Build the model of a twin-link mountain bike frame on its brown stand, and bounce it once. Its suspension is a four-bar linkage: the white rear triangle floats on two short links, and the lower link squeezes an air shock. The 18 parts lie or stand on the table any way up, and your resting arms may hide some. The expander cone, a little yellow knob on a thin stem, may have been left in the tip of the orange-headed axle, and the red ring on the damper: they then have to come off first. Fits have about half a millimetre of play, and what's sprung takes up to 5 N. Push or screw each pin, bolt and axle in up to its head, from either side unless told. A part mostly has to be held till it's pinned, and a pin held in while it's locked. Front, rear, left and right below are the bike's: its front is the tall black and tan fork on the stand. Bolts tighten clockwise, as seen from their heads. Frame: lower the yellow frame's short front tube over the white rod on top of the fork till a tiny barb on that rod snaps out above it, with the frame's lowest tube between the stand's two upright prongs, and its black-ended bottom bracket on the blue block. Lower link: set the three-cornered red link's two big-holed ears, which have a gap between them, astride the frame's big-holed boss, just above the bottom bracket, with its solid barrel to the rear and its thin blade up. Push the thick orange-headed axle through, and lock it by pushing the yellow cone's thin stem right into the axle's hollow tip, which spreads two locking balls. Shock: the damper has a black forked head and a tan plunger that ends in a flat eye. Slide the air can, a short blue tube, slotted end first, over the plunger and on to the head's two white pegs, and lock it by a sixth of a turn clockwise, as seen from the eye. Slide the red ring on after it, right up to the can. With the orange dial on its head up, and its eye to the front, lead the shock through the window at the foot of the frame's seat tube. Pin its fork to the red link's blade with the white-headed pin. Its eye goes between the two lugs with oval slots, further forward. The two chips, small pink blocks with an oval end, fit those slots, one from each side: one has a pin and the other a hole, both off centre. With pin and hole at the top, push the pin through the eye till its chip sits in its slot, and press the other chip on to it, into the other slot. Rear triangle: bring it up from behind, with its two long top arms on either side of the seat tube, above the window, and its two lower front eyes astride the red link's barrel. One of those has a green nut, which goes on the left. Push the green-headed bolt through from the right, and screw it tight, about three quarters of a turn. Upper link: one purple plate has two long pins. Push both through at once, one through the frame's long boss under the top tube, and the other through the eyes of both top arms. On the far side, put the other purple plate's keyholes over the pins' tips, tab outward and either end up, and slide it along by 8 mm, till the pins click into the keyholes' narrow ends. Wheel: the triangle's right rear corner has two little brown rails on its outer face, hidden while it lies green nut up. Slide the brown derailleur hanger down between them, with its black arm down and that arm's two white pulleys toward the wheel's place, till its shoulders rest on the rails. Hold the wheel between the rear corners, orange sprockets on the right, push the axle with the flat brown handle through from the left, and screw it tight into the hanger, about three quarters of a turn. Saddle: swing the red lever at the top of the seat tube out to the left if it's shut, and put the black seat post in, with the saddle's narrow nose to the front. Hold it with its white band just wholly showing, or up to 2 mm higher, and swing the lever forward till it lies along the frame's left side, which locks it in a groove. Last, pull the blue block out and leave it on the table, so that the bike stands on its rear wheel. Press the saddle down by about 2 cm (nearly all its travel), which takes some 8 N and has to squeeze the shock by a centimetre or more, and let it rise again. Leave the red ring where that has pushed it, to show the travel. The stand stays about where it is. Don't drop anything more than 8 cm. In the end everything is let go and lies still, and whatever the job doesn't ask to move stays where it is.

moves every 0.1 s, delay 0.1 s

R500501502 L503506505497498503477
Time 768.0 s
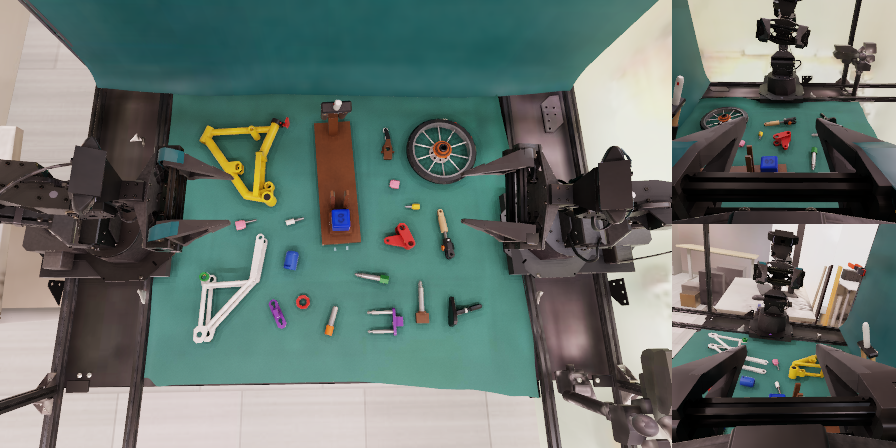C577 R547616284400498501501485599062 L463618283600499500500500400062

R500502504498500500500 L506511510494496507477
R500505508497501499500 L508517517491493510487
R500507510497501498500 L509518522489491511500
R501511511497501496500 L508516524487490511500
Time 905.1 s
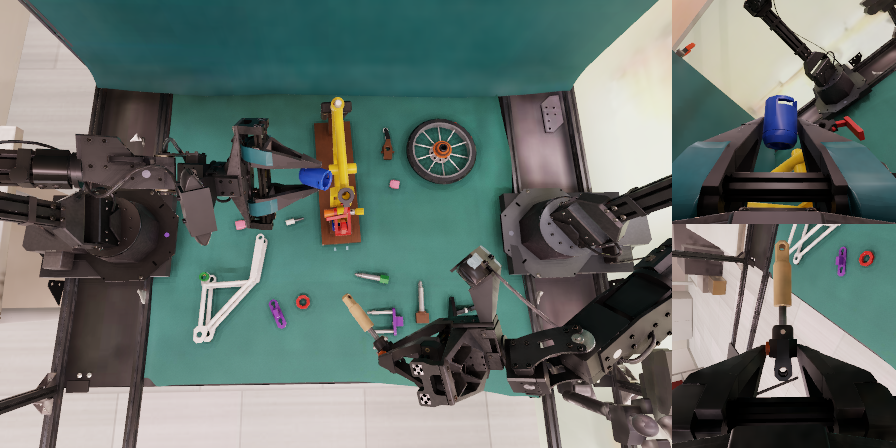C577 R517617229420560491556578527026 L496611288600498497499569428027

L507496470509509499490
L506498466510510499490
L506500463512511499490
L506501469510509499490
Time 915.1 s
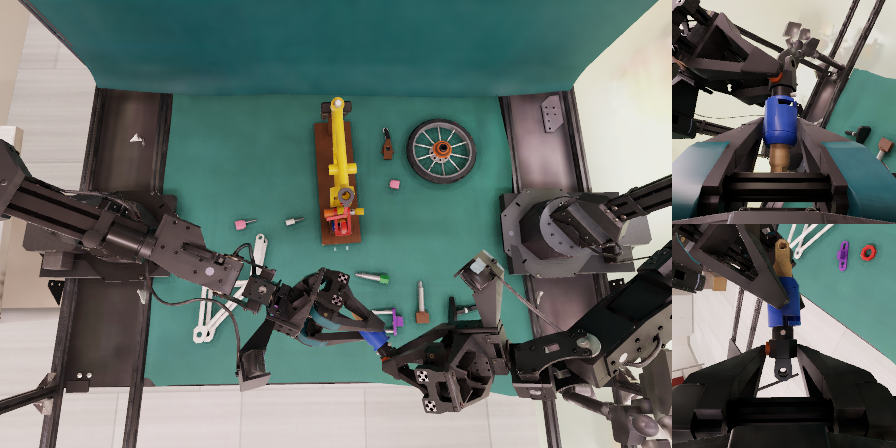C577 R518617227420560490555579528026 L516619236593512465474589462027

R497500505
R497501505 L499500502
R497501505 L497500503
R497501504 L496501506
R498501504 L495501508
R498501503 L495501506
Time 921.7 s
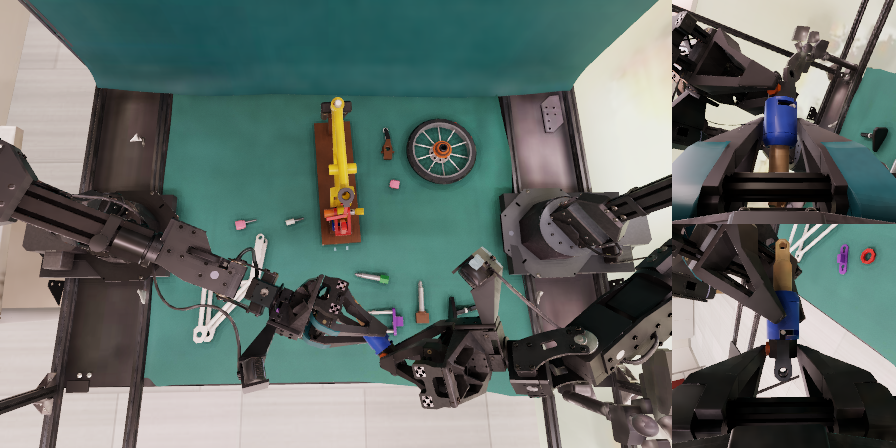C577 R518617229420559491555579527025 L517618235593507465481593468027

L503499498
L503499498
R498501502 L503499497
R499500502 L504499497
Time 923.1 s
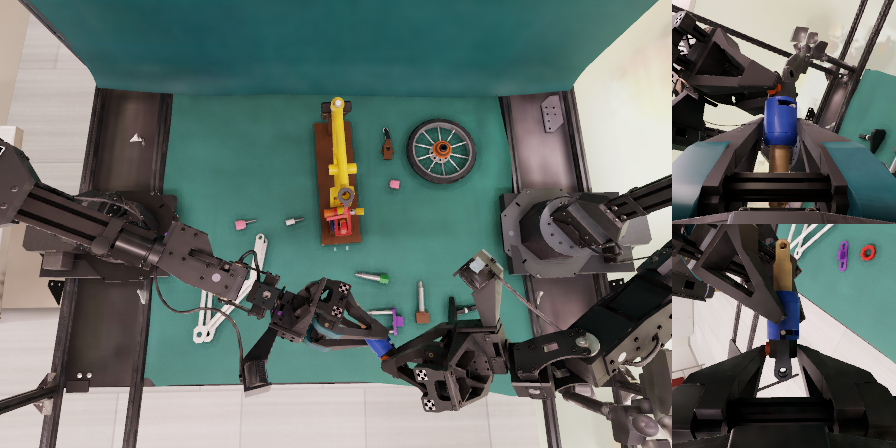C577 R518617228420560490555579527025 L517618234593507465481593468027

R497500505 L502498500509497486490
R496500506 L501499502509497485490
R496501507 L501499502509497485490
R496501506 L501498503509496484490
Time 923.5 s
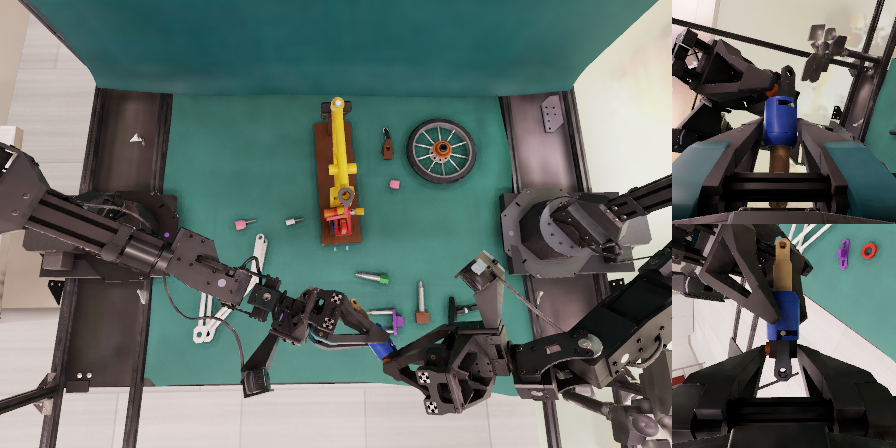C577 R519616227420560489555579527025 L518617233594495467499598482027

R496501506 L500498502509496484490
R495501507 L501499503509497485490
R495502507 L500499502509497485490
R495501507 L500499502510497484490
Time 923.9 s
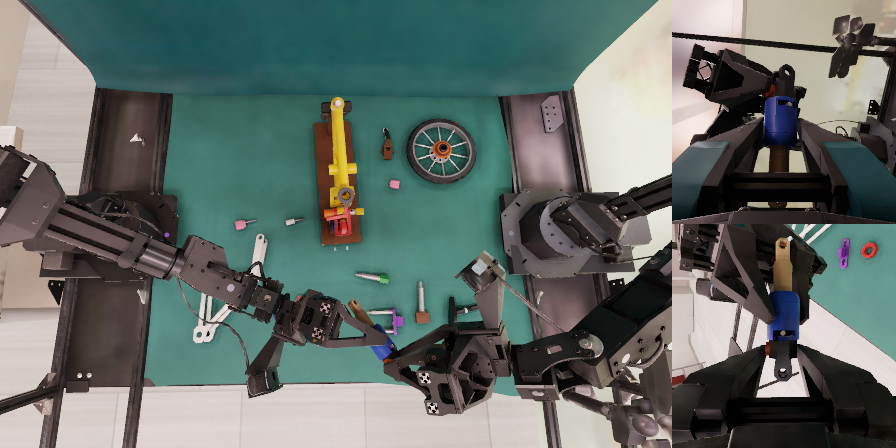C577 R519616227420559489555579527025 L518617233593483469516598493027

R495501507 L500499502511497484490
R495501508 L500499502510497485490
R495502508 L500499503510497485490
R495501508 L499498502510497484490
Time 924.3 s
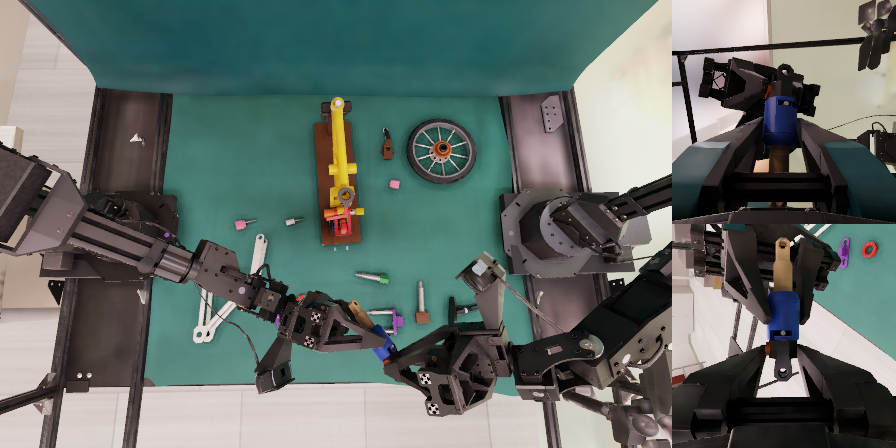C577 R519616227420559489555579527025 L518616233590470469534594507027

R495501508 L499499502511497484490
R495501507 L499499501511497485490
R496501506 L500498500510498485490
R497500506 L500498500510498484490
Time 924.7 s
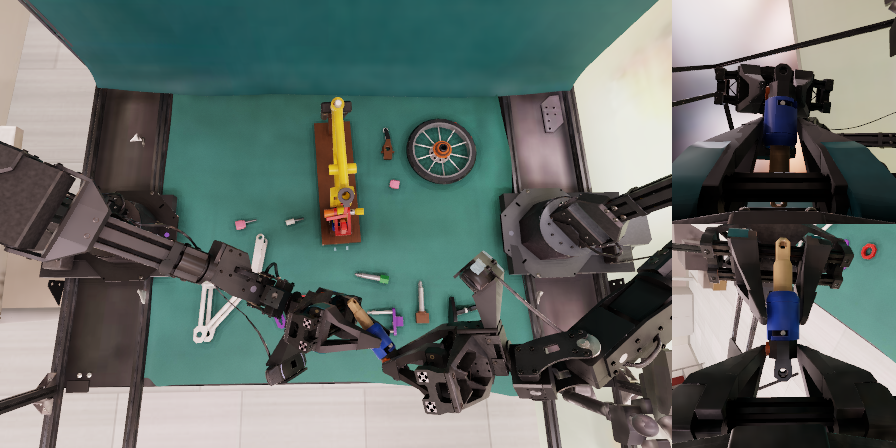C577 R518617227420560489555579527025 L517616233584457466552583522027

R497500506 L500497500510498484490
R497500506 L500497500511497484490
R497500506 L500498500507498490490
R497500506 L500500500500500500490
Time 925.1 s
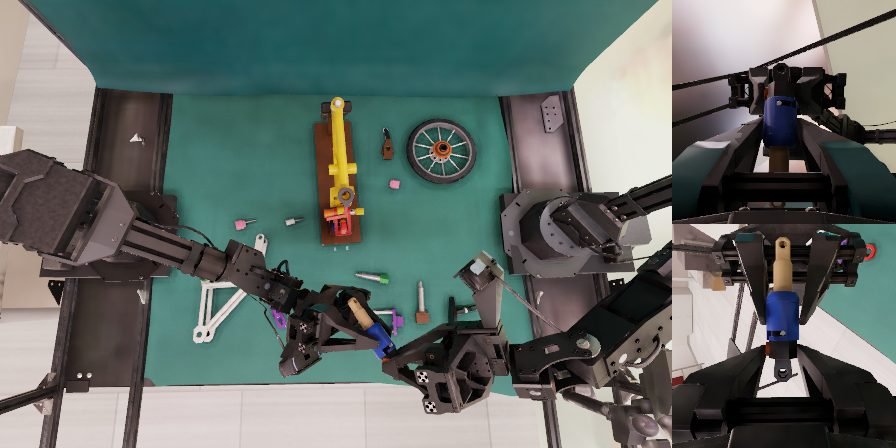C577 R518617227420560490555579528025 L517616234577448464563572531027

R496500506 L500500500500500500490
R497500505 L499499501
R497500505
R497500505
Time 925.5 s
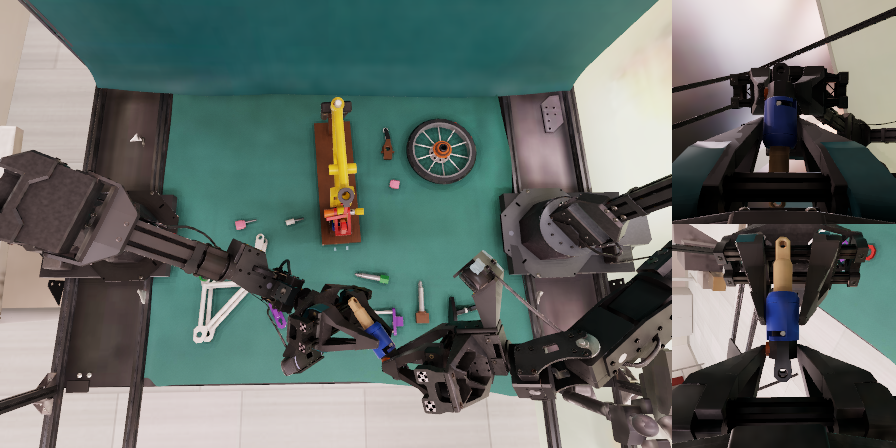C577 R518617227420560490555579528025 L517616234577447464564570531027

R497500505 L500501501501500500514
R497500505 L500501501501500500514
R497500505 L500501501501500500512
R502499496
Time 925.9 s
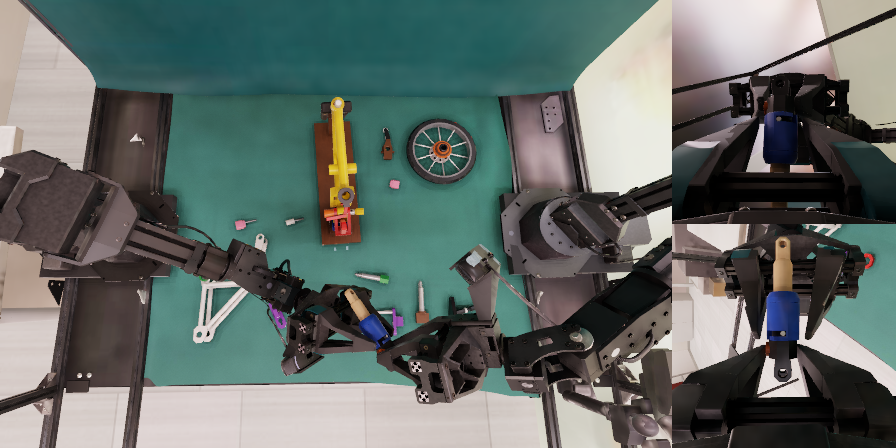C577 R516617231420559493556579526025 L517616233576447463564570532039

R505499491
R505499491
R504500493
R502500496
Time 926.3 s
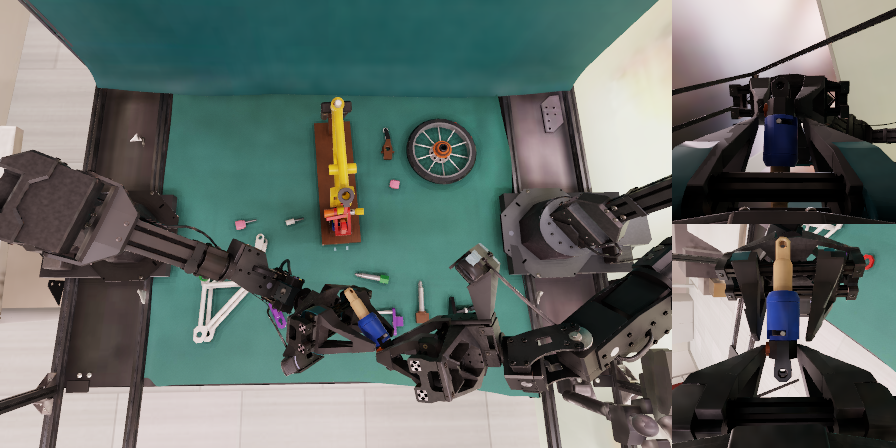C577 R517617230420559492556579527025 L517616233576447463564570532039

hold
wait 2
L492506504
L485511509
L480515506501501501500
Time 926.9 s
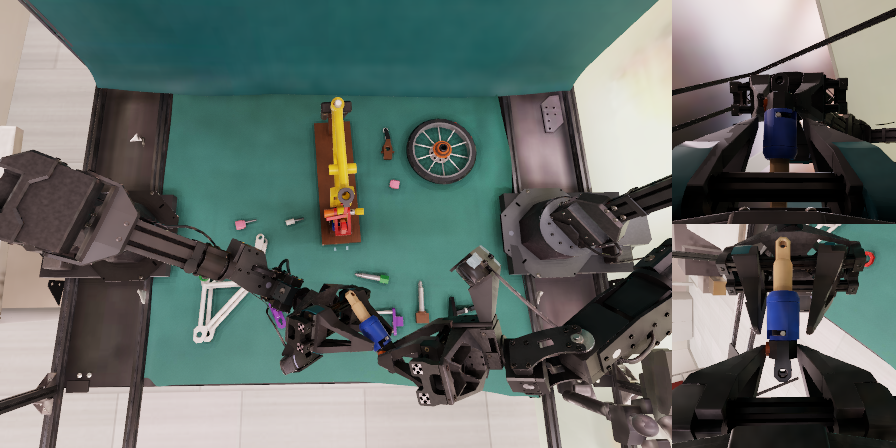C577 R517617229420560492556578527025 L516618234576447463564570532039

L479515502502502501500
L485512486506505502508
L491511471510508503508
L494506475508507503505
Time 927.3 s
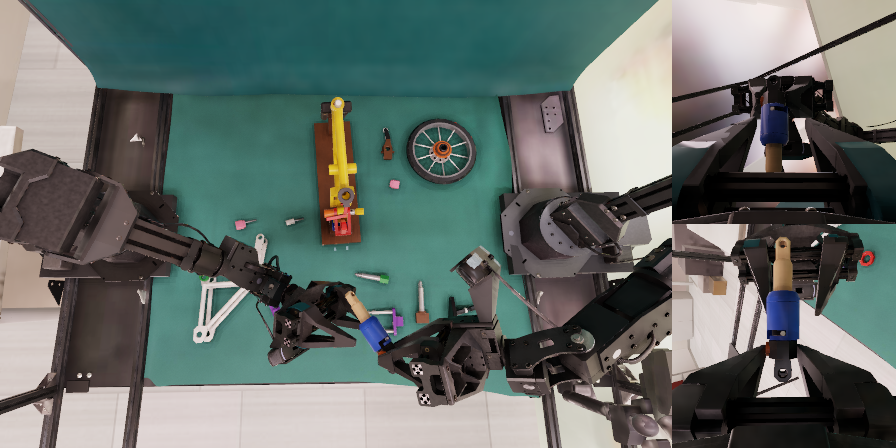C577 R517617229420560491556579527025 L512624233577452458562570534044

L494505469509508503500
L494506463511509503500
L495504465510508502500
L495506463511508503500
